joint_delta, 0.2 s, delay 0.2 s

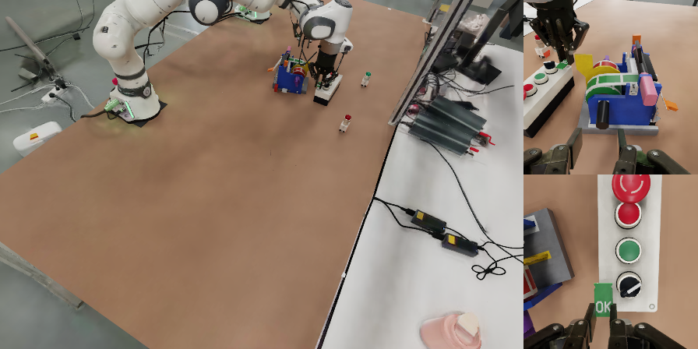R joints 33 55 4 -61 -1 115 -53, 616 -60 91, -2 3 -100, 100 1 -2, 19. L joints -84 18 49 -139 -119 135 139, 449 135 137, 25 -79 -57, -95 -30 1, 40. Camera 859 -1163 863, -24 55 -80, 88 47 6

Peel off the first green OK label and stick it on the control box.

R499506500496500513498481 L500503499501500499499499
